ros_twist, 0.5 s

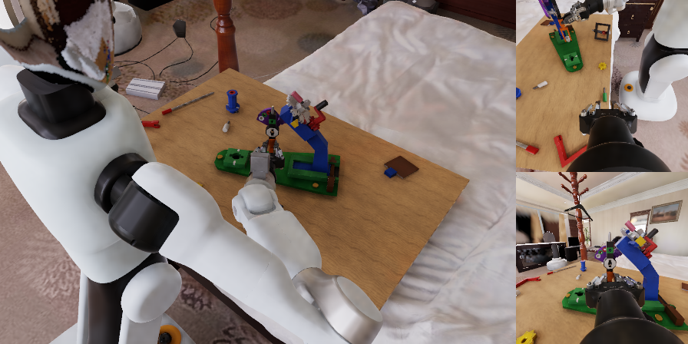R 490 -15 233, 81 56 -19, 57 -82 1, 20. L 258 303 174, 8 -51 -85, -99 -15 0, 31. Camera -198 -616 1003, 52 49 -70, 69 -72 0

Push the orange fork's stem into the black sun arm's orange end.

right_twist: {linear: {x: 0.000, y: 0.000, z: 0.000}, angular: {x: 0.00, y: 0.00, z: 0.00}}
right_gripper: {position: 0.000}
left_twist: {linear: {x: -0.004, y: 0.002, z: -0.012}, angular: {x: 0.02, y: 0.01, z: 0.01}}
left_gripper: {position: 0.030}
